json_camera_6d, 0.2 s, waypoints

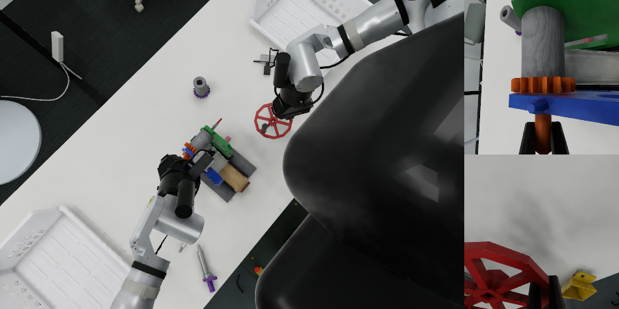R 189 -125 884, 6 37 93, 96 -26 4, 9. L -148 28 789, -8 -46 89, 66 64 39, 16. Camera 932, 0 -19 -98
{"right": {"position": [0.189, -0.125, 0.884], "rotation": [-0.256, -0.894, 0.368, 0.965, -0.261, 0.038], "gripper": 0.009}, "left": {"position": [-0.148, 0.028, 0.789], "rotation": [0.749, -0.615, -0.247, 0.657, 0.642, 0.395], "gripper": 0.016}}

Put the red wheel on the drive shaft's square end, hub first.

{"right": {"position": [0.115, -0.126, 0.875], "rotation": [0.374, -0.767, 0.521, 0.927, 0.326, -0.186], "gripper": 0.000}, "left": {"position": [-0.149, 0.028, 0.789], "rotation": [0.748, -0.616, -0.246, 0.659, 0.643, 0.390], "gripper": 0.000}}
